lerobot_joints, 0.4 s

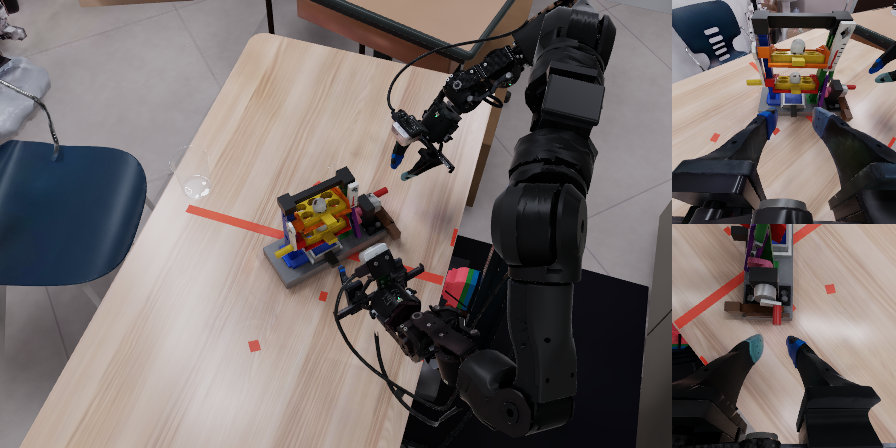R joints -1 62 -45 98 35 13 -13, 222 -158 97, 43 49 -76, 77 -64 2, 28. L joints 22 -51 29 102 -28 -5 -14, 235 107 161, 72 -61 -33, -65 -76 0, 39. Camera 99 646 1151, 16 -52 -84, -95 -30 0
{"right_j1.pos": -0.9, "right_j2.pos": 62.3, "right_j3.pos": -45.0, "right_j4.pos": 98.0, "right_j5.pos": 34.8, "right_j6.pos": 13.0, "right_j7.pos": -13.1, "right_grip.pos": 31, "left_j1.pos": 21.8, "left_j2.pos": -50.5, "left_j3.pos": 28.7, "left_j4.pos": 101.8, "left_j5.pos": -27.8, "left_j6.pos": -5.4, "left_j7.pos": -13.6, "left_grip.pos": 43}

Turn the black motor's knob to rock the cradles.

{"done": true}
